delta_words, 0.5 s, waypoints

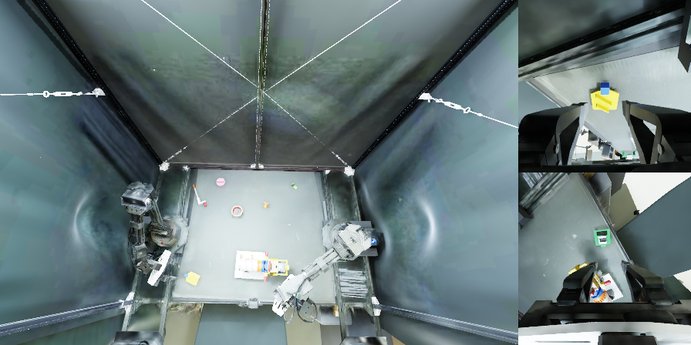R 153 1072 -72, 21 97 -10, -55 3 -83, 47. L -369 1185 14, 47 87 -18, 36 0 93, 38. Camera 1252, 3 90 43, 100 -3 0

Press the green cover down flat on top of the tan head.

R right 28 down 80 away 2 tipnear 3 ccw 6 tipright 1 open 1 L right 0 tipaway 0 open 1
